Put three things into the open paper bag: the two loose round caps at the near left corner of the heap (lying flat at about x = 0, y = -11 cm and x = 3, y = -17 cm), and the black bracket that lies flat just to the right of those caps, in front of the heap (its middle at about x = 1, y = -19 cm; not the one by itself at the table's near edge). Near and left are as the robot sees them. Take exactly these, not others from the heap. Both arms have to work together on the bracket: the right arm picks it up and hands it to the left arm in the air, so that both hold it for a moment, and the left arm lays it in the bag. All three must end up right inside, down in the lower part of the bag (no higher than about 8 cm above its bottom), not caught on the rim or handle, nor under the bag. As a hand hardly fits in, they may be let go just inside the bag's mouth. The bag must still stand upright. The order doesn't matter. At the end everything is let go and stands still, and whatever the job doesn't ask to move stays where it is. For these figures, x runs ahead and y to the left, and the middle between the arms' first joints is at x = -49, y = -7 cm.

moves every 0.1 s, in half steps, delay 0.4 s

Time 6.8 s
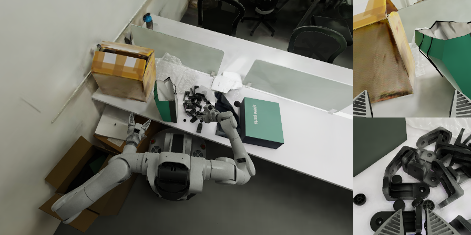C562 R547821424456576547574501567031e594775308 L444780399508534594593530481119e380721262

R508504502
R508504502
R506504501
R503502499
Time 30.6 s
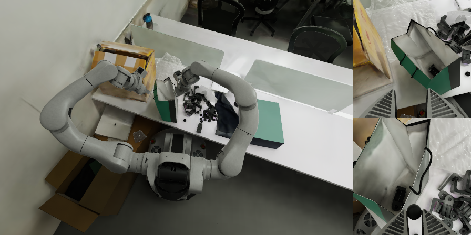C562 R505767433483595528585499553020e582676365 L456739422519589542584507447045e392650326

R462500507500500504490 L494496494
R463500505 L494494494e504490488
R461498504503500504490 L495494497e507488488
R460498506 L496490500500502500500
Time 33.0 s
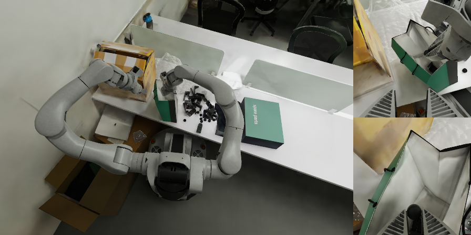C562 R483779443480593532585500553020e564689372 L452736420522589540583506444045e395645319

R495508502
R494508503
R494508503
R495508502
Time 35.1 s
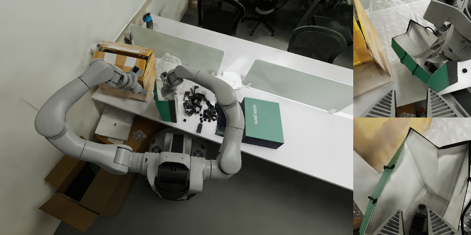C562 R486774439481593531585500552034e568687371 L453735420521589541583506444045e396643318

R537488472496506498500
R536496474496506498500e526466477
R547506462494510499500e534460470
R554500458494512499500
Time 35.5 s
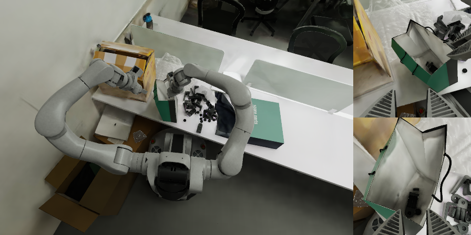C562 R499767428485595528588500547034e580678366 L453735420521589541583506444045e396643318

R532496474496506500500
R527516478496506498500
R534538470495508497500e520486483
R539548464494508499500e524488481
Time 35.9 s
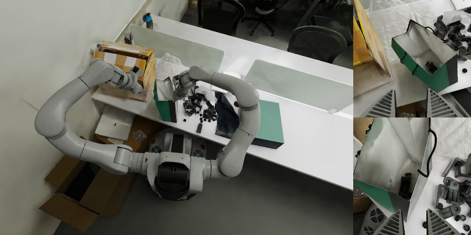C562 R507769422488596525591501542034e586674363 L453735420521589541583506444045e396643318

R520522479
R513532489498504499500
R515552490498506499500
R520570483496504498500
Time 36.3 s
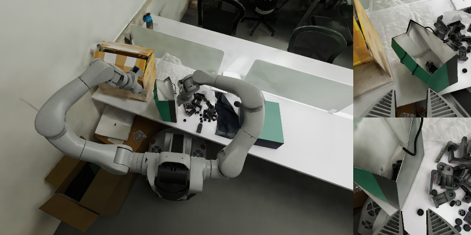C562 R515776416490597522593501537034e590673360 L453735420521589541583506444045e396643318

R511546488
R506548489496504500500
R506562494
R507576490496504498500
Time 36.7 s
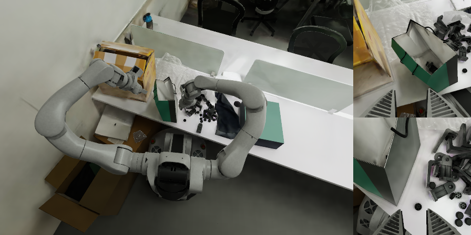C562 R518786414492597521594500535034e592675360 L453735420521589541583506444045e396643318

R501550489
R503550490496502500500
R506562494496504498500
R506572492496506498500
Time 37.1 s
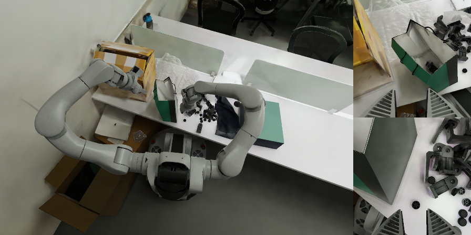C562 R520796414493598520595500532034e593680362 L453735420521589541583506444045e396643318

R503550495
R501540498
R498538504
R499538502
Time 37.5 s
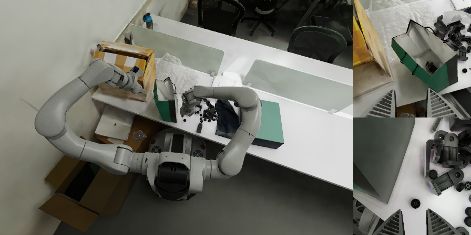C562 R521807413494598518595500530034e592686364 L453735420521589541583506444045e396643318

R499530502
R499524502
R497518501
R498516499
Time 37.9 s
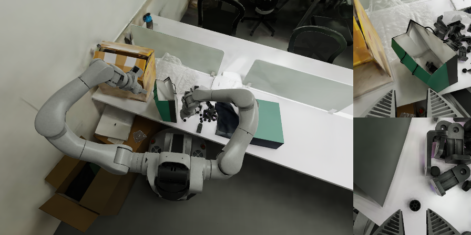C562 R521815413495598517596500529034e591691365 L453735420521589541583506444045e396643318

R500514500
R499512502
R499510502
R499510502
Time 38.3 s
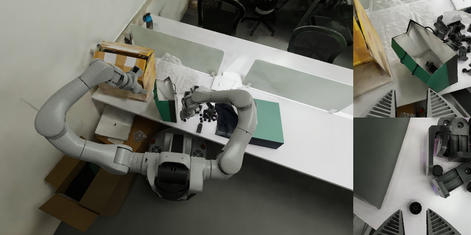C562 R521819413495598517596500529034e590693366 L453735420521589541583506444045e396643318

R499510502
R500506500
hold
hold
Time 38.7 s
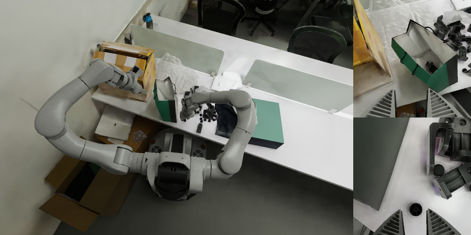C562 R521821413495598517596500529034e590695367 L453735420521589541583506444045e396643318

hold
R502504501
R504508502
R503510504
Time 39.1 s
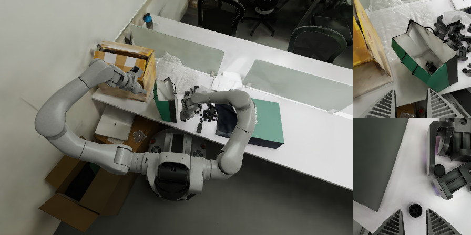C562 R521822413495598517596500529034e590695367 L453735420521589541583506444045e396643318

R503506504
R501506503
R499508502
R499512502
R499508502
